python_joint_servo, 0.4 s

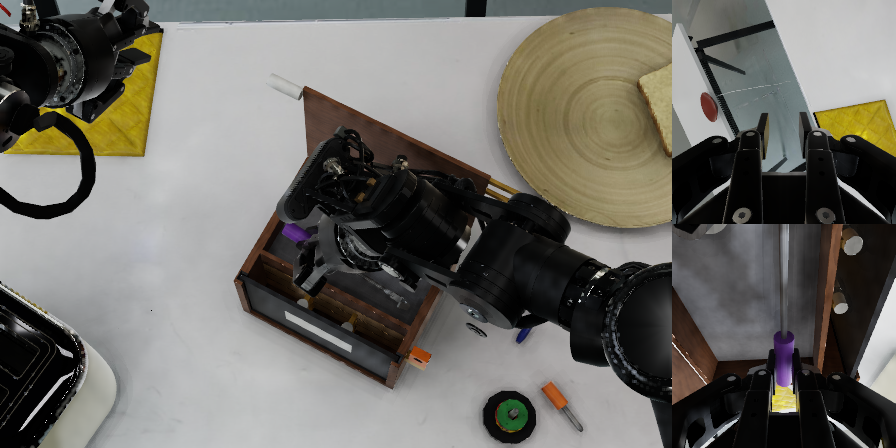R joints 88 -5 -13 62 -80 38 4, 446 20 138, 25 36 -90, -82 57 0, 16. L joints -104 23 48 -50 -50 -19 24, 603 179 302, 56 -32 -76, -66 39 -65, 29. Camera 101 5 1175, 33 -1 -94, -3 -100 0
right.servo_j([1.530, -0.092, -0.222, 1.083, -1.393, 0.666, 0.070])
right.gripper.move(0.016)
left.servo_j([-1.816, 0.395, 0.842, -0.871, -0.879, -0.340, 0.422])
left.gripper.move(0.029)

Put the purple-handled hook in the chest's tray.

right.servo_j([1.498, -0.069, -0.236, 1.051, -1.411, 0.641, 0.078])
right.gripper.move(0.000)
left.gripper.move(0.028)
